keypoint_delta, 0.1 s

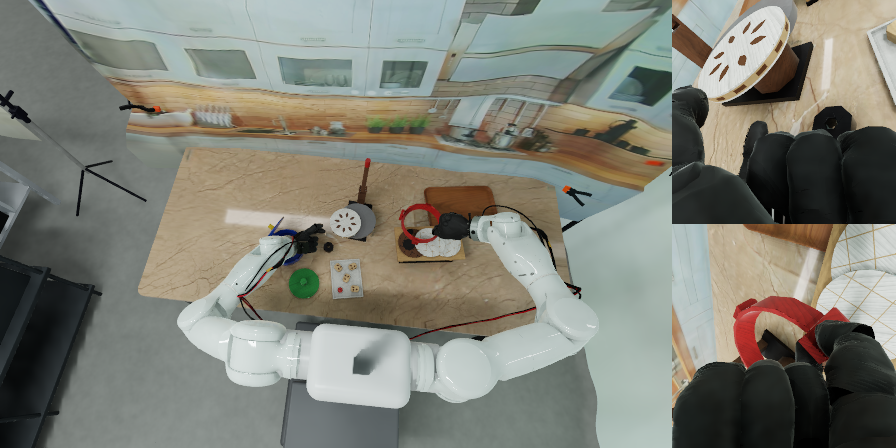R 396 1146 482, 9 97 23, 91 2 -41, 6, tips -19 -123 184, -5 -142 191, -24 -119 108, -11 -113 98, 0 -120 88. L -35 1238 516, 88 -12 46, 11 99 5, 39, tips -49 128 201, -39 171 197, -32 128 106, -16 126 95, -5 130 83. Camera 1332, 1 92 40, 100 -1 0

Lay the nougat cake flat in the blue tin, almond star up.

R500500500505500498494500502t500500500i500500500 L505506503500492501500501500
